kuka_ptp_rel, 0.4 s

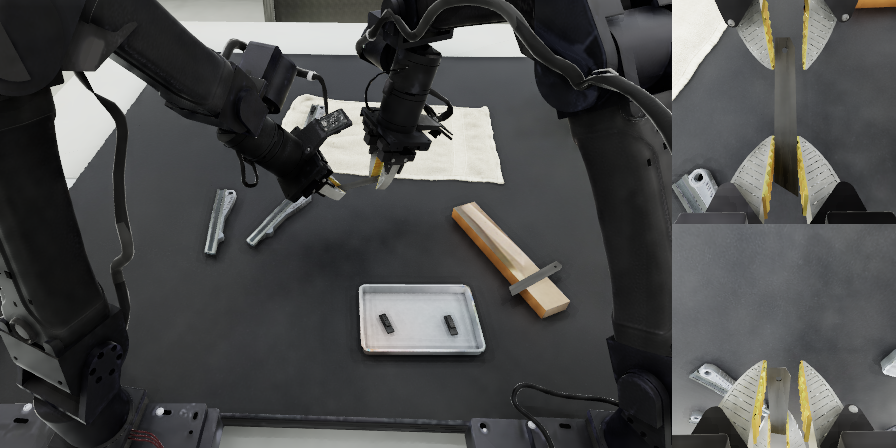R joints 29 129 107 -68 -14 94, 367 -23 87, -11 22 -97, -91 -42 1, 19. L joints -19 101 51 -8 27 37, 340 43 84, 28 -61 -74, -92 -40 -2, 13. Camera -185 19 509, 73 3 -69, 4 -100 0

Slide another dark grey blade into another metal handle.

R: PTP_REL {A1 0.00, A2 0.14, A3 0.32, A4 0.38, A5 0.05, A6 -0.05}
R: GRIP(6.2)
L: PTP_REL {A1 -0.02, A2 0.00, A3 0.00, A4 -0.17, A5 0.05, A6 -0.01}
L: GRIP(6.8)
